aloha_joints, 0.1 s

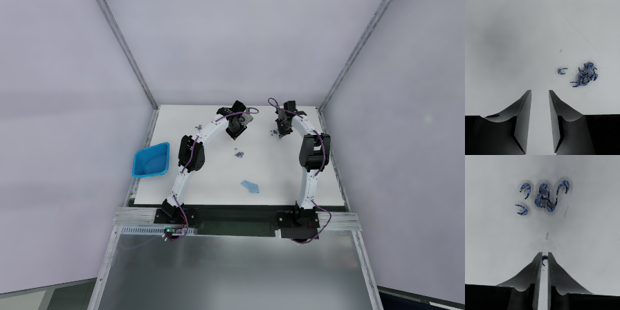R joints 5 126 103 -43 -4 -9, 490 -262 48, 39 10 -92, 26 -97 0, 10. L joints -34 136 129 -60 1 15, 442 22 90, 31 -24 -92, -73 -68 -7, 27. Camera -161 13 952, 49 2 -87, 3 -100 0
[-0.592, 2.367, 2.258, -1.043, 0.019, 0.254, 0.29, 0.080, 2.195, 1.800, -0.748, -0.067, -0.162, 0.11]

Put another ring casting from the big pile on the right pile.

[-0.641, 2.488, 2.377, -1.189, 0.058, 0.392, 0.29, 0.074, 2.196, 1.846, -0.737, -0.106, -0.211, 0.00]
